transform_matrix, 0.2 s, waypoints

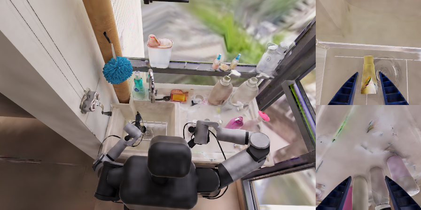R 327 -277 99, 25 -20 -95, 71 70 4, 66. L 436 165 -93, 48 -8 -88, 7 -99 12, 40. Camera -90 11 1187, 51 2 -86, 6 -100 2
right matrix: -0.657 0.709 0.255 0.327 0.681 0.704 -0.203 -0.277 -0.323 0.040 -0.945 0.099; gripper: 0.066
left matrix: 0.876 0.072 0.476 0.436 0.122 -0.990 -0.076 0.165 0.466 0.125 -0.876 -0.093; gripper: 0.040

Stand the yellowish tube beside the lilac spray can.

right matrix: -0.658 0.709 0.254 0.327 0.680 0.704 -0.203 -0.277 -0.323 0.039 -0.946 0.099; gripper: 0.067
left matrix: 0.877 0.074 0.474 0.435 0.125 -0.989 -0.076 0.165 0.464 0.125 -0.877 -0.094
